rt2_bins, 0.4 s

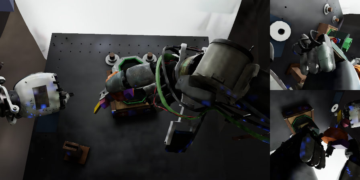R 428 5 211, 44 88 -19, -43 40 81, 54, tips 39 111 69, 42 30 76, 23 74 2, 36 73 -13, 47 71 -29. L 478 209 61, 14 0 -99, 37 -93 5, 60, tips 33 -115 79, 31 -28 82, 25 -73 17, 41 -70 5, 56 -67 -8. Camera 165 -14 701, 46 -1 -89, -2 -100 0

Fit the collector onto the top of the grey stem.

0 145 123 140 86 96 153 227 128 128 128 128 128 128 128 128 128 128 128 128 128 128 128 134 129 113 139 118 121 78 128 128 128 128 128 128 128 128 128 128 128 128 128 128 128
